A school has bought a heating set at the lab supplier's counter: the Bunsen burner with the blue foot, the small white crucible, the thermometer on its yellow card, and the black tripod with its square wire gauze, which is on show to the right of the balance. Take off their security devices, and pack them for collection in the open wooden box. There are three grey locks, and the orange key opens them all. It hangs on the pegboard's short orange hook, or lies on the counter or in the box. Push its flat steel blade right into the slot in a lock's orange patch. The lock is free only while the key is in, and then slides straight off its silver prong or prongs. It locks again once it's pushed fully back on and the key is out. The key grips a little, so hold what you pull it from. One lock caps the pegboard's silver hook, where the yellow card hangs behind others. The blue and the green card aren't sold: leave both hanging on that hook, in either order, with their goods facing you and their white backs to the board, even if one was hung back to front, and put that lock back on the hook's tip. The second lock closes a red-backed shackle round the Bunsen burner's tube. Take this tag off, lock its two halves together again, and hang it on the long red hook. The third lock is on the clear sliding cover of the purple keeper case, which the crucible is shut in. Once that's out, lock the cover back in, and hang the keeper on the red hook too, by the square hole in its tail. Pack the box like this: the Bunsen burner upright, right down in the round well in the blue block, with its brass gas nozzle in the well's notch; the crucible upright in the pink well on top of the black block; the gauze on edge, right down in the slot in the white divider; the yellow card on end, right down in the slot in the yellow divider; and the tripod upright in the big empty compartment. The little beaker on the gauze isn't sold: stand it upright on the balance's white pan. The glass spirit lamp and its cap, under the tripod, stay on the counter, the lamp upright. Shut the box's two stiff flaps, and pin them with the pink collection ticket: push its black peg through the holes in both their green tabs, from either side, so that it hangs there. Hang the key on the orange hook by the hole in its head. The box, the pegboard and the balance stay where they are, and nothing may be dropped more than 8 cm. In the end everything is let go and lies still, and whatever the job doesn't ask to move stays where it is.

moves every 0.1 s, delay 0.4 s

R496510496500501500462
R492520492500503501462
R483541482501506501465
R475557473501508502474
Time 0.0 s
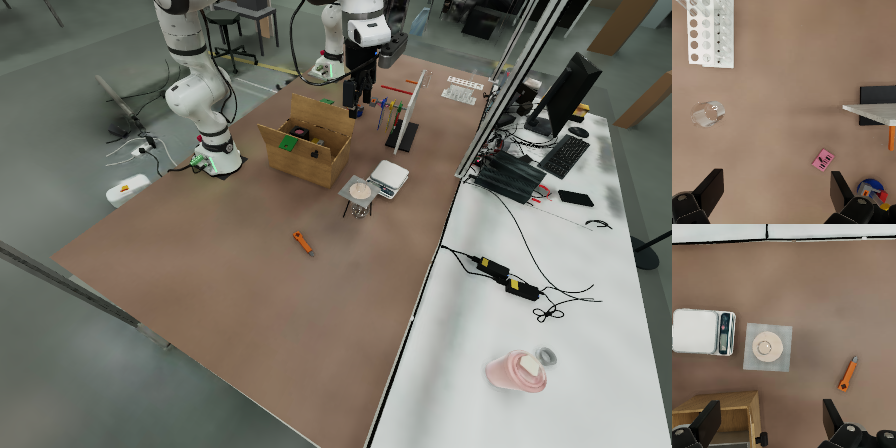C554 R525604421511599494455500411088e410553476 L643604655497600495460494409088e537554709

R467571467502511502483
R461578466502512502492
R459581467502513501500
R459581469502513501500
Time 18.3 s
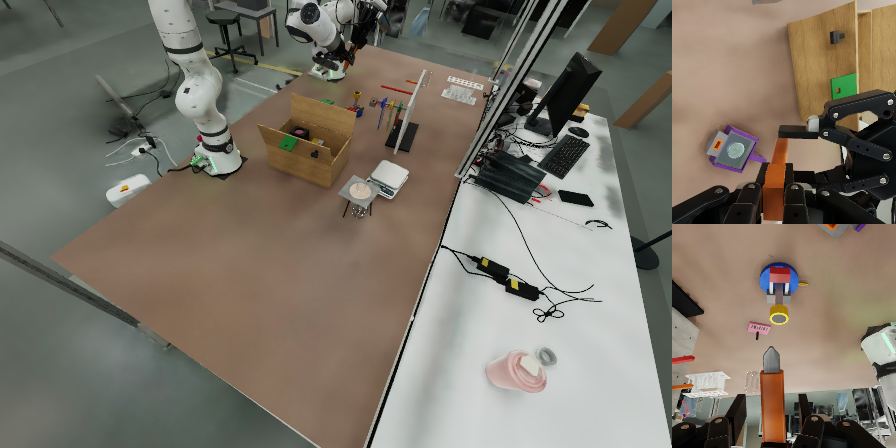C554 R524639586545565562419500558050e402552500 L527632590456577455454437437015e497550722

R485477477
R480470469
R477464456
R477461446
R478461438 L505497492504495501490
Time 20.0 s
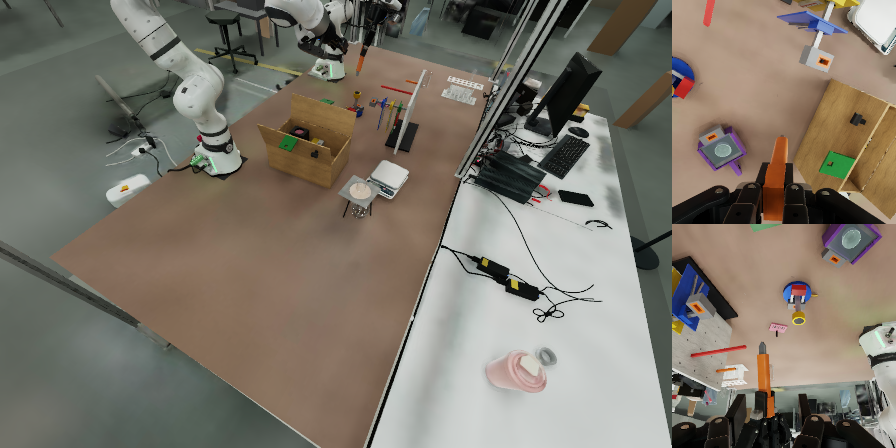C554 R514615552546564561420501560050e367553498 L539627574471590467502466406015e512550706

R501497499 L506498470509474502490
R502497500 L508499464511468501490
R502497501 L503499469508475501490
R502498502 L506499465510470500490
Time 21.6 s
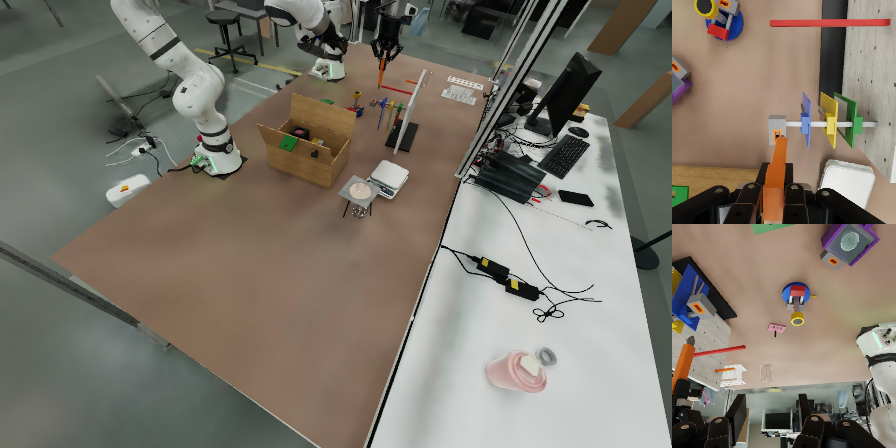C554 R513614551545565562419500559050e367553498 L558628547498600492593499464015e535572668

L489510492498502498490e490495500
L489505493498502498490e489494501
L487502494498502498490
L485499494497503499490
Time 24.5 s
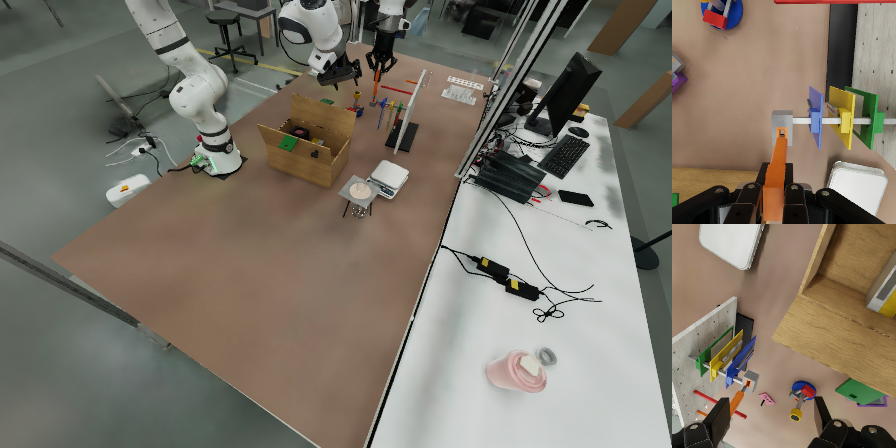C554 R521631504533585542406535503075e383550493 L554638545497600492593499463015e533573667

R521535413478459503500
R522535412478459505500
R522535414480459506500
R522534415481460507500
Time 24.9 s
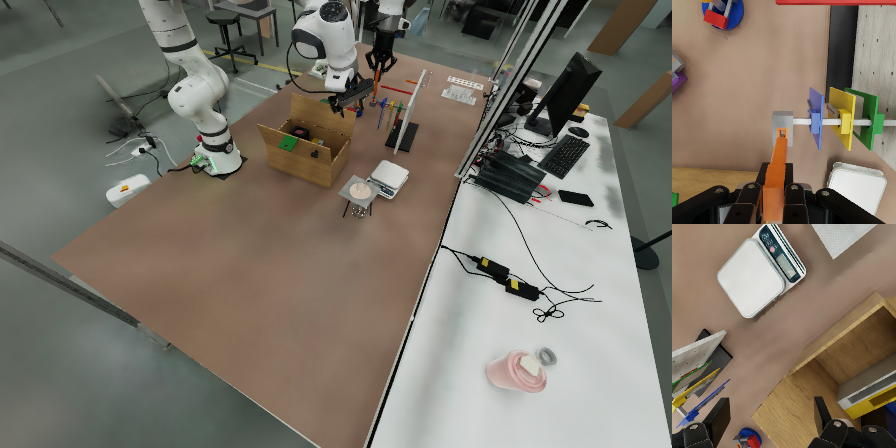C554 R526641478522593529415533460075e397550487 L554638545498600492593499464015e532572666

R520531424484464508500
R519528431486467508500
R516527448489474507500
R514528460491479506500 Le494499498
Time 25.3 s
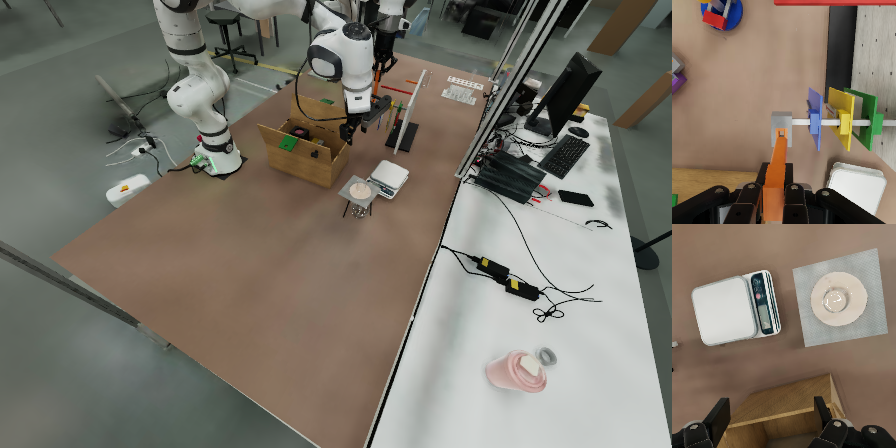C554 R531651451511598515438519424075e412554479 L555638545498600492593499463015e531572666

R509526476494486505500 Le494499498
R506524486495491504500
R505515493496494502500
R504508495496496501500
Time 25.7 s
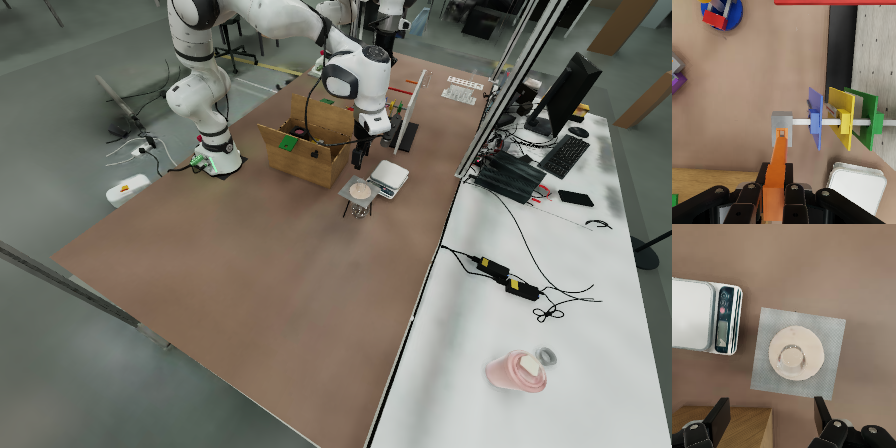C554 R535660431503600505463506407075e424560472 L554638545498600492593499463015e531572666

R504502496496497500500
R504500497496497500500
R504500497496497500500
R503501497497497500500
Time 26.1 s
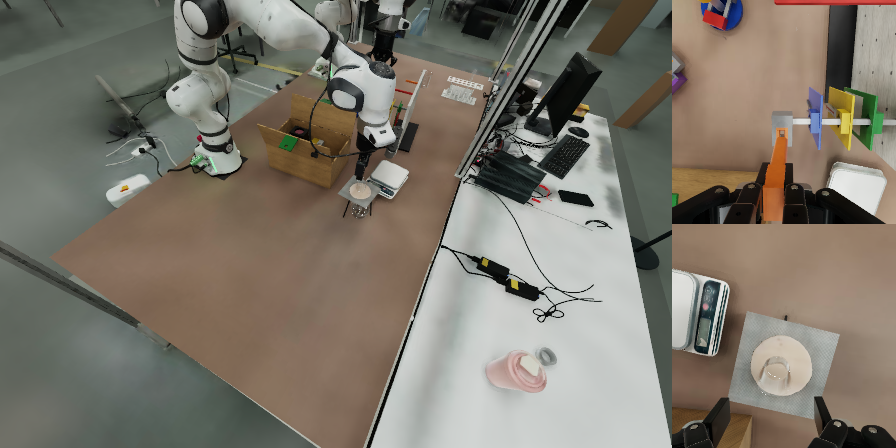C554 R536666427500600503470503405075e429563469 L554638545498600492593499463015e530572666

R503501499497498500500
R503501500
R502502501
R501502500
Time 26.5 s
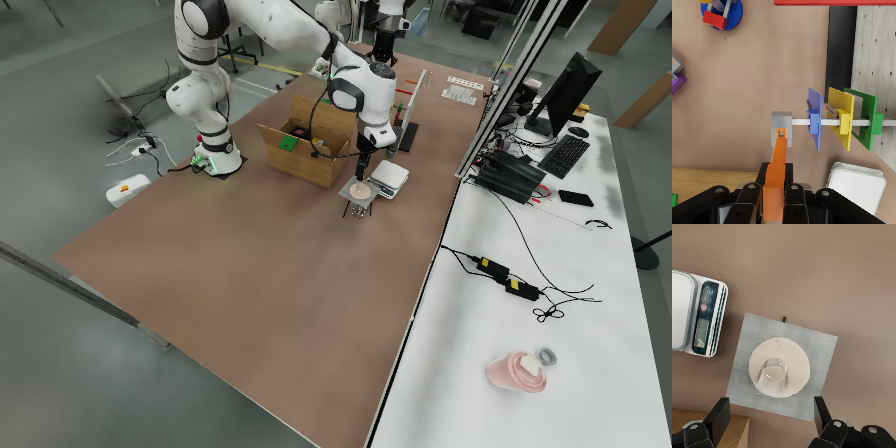C554 R536666427500600502471502404075e429563469 L555638545498600492593499463015e530572666

hold
hold
hold
hold
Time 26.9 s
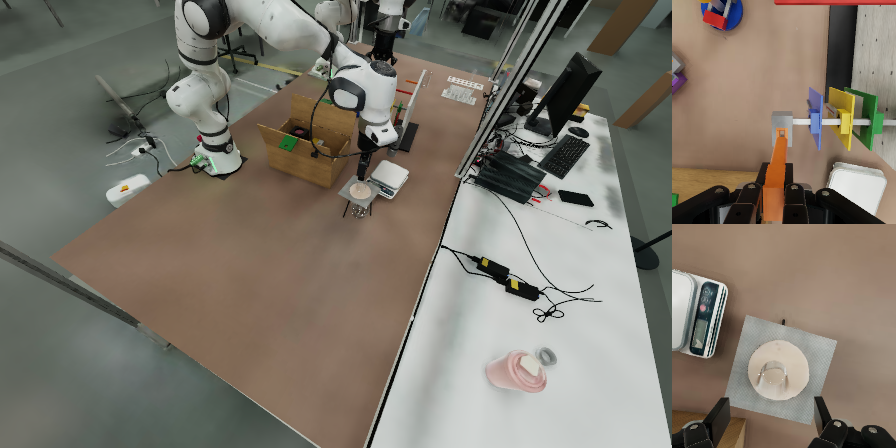C554 R537666427500600500473500404075e430563469 L554638545498600492593499463015e530572666

hold
hold
hold
hold
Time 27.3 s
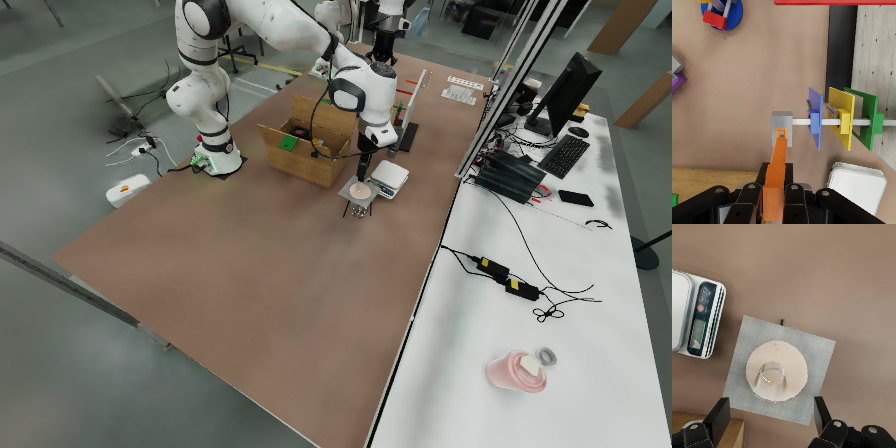C554 R537667426500600500473500404075e430563469 L554638545498600492593499463015e530572666

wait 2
R500508502 L500502499
R501517503 L500504499
R501526503 L500506499
R500532504 L500508500
R498533503 L500509500
R497530502 L500509500
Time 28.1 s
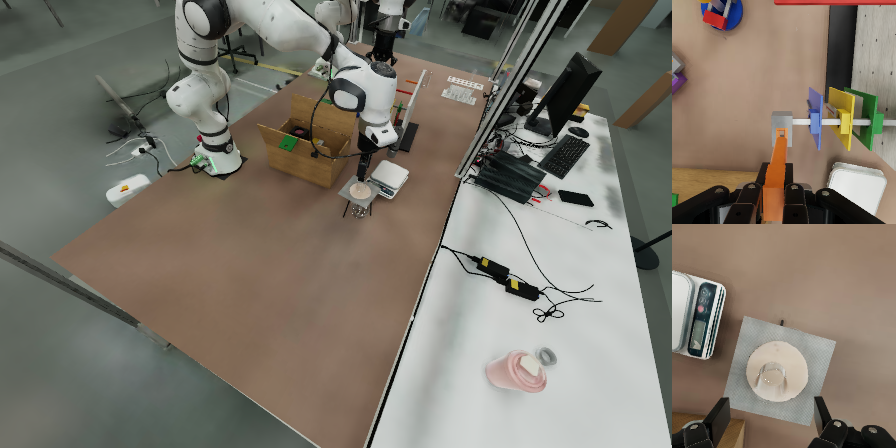C554 R537667426500600500472500404075e430564469 L554638545498600492593499463015e530572666

R496525502 L500509500
R496522501 L500508500
R496514501 L500508500
R495508501 L500509500
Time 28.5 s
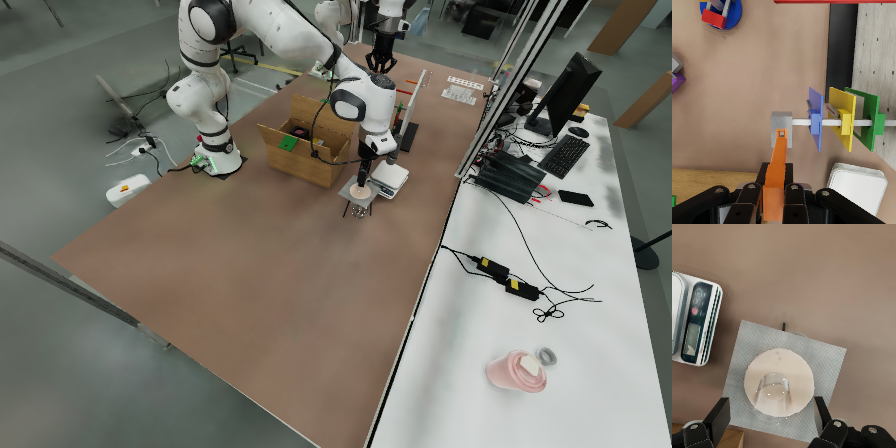C554 R538676427500600500472500404075e433566468 L554639545498600492593499463015e530572666

R495503501500500500460 L500507500
R495501502500500500460 L501505501
R495501502500500500460 L501503500
R495501502500500500460 L501502500e496499500
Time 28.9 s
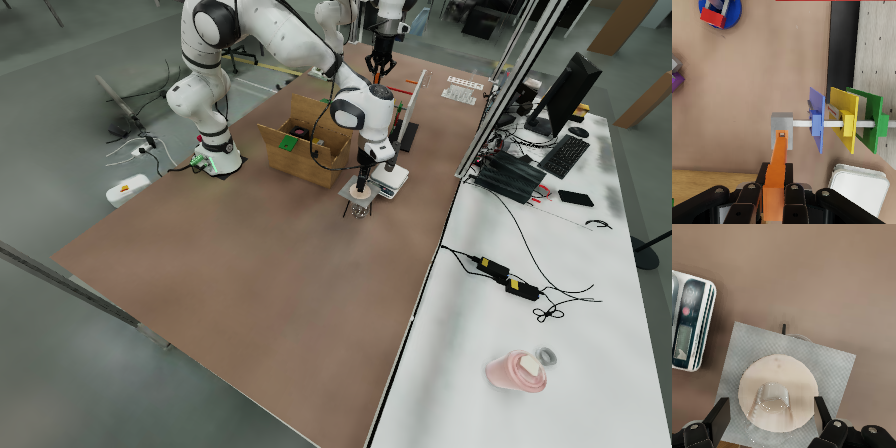C554 R538682427500600500472500404075e435567467 L554641545498600492593499463015e530572666

R495501502500500500460 Le496499500
R495500501500500500460
R496498501500500500464
R496498501500500500465
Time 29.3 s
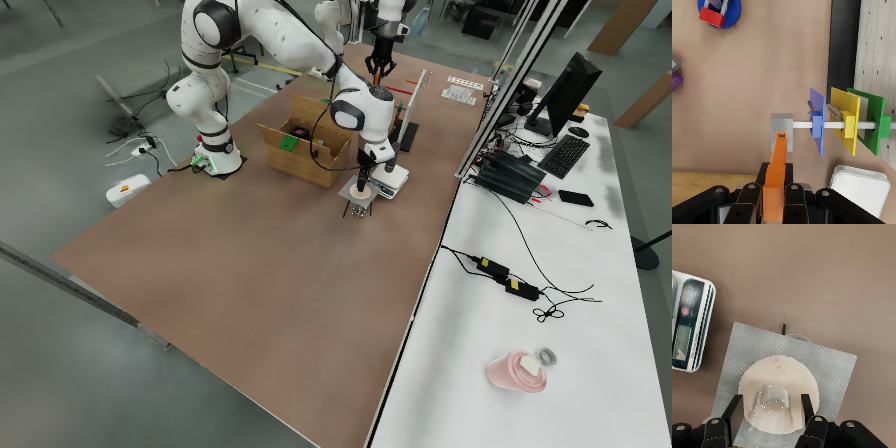C554 R538682427500600500472500404050e435567467 L554642545498600492593499463015e530572666

R496498501500500501465
R497498501500500501465
R498498500
hold
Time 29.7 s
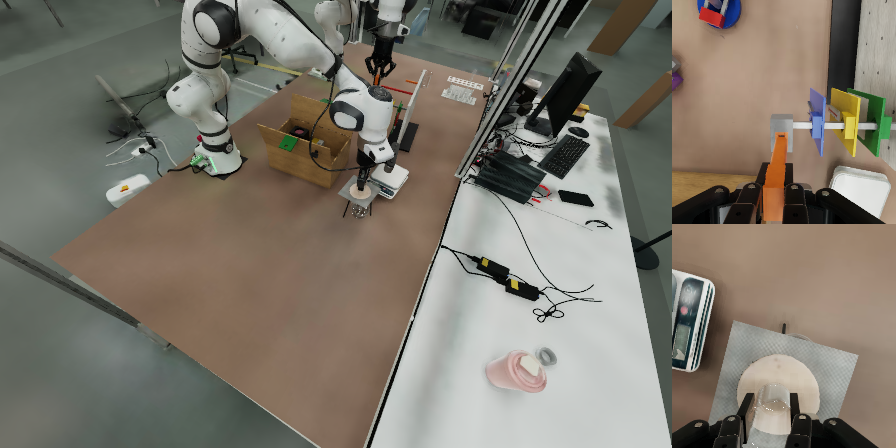C554 R538683427500600500472500404035e435567467 L555643545498600492593499463015e529572666

hold
hold
hold
hold
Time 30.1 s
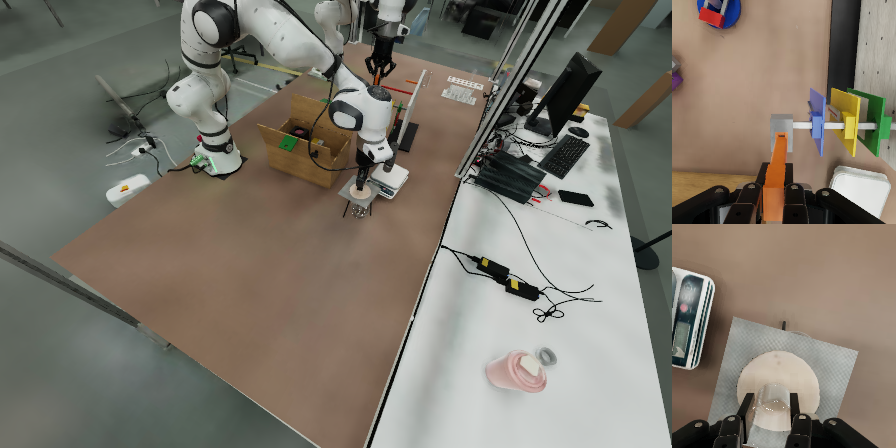C554 R537682427500600500472500404035e435567468 L555643545498600492593499463015e529572666

hold
hold
hold
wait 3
R502490500
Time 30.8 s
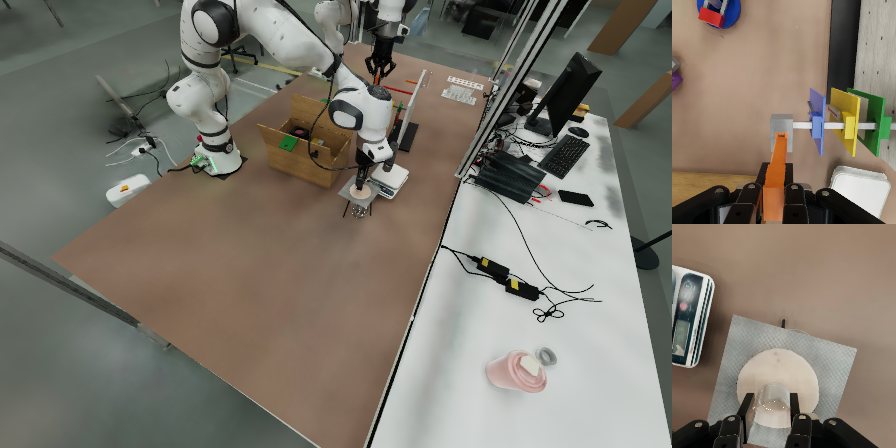C554 R537682427499600500472499404035e434567468 L555643545498600492593499463015e529572666

R503481501
R508478507
R513478513
R525488529
R537498542
R549506556
R560513563
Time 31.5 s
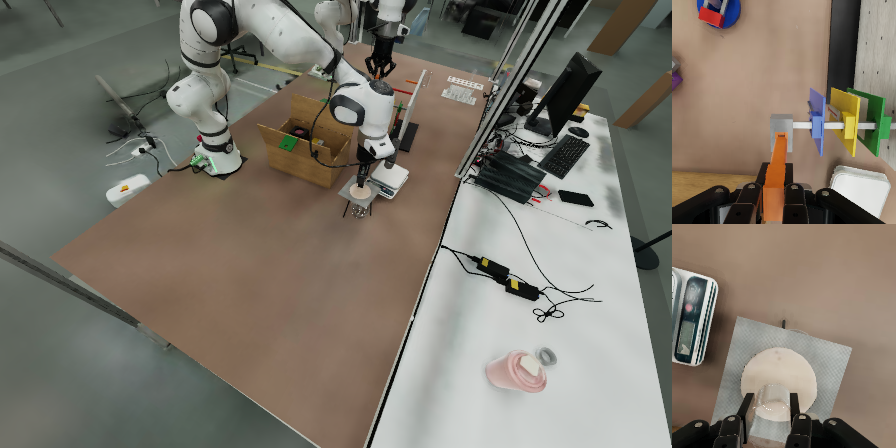C554 R538677428499600500472500404035e434566468 L555643545498600492593499463015e529572666

R566517565
R569519564
R567519558
R564519553
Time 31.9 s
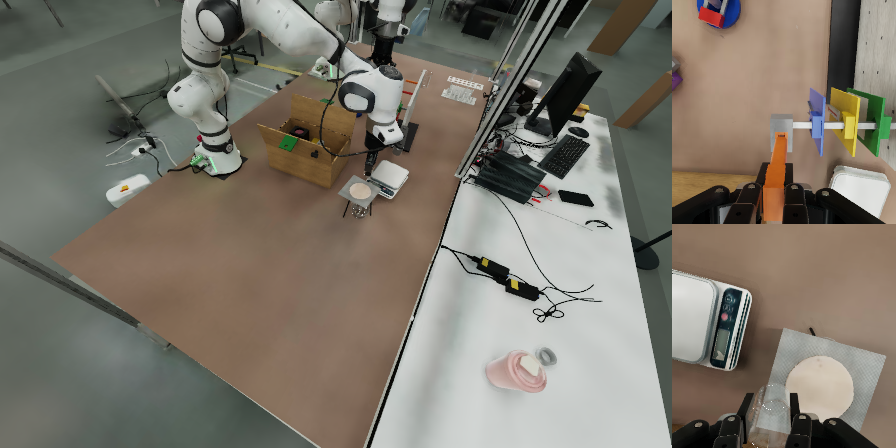C554 R546673440499600500472499404035e436567471 L555643545498600492593499463015e529572666

R554524541
R546530533
R534541520 Le494499499
R526550512 Le494499499
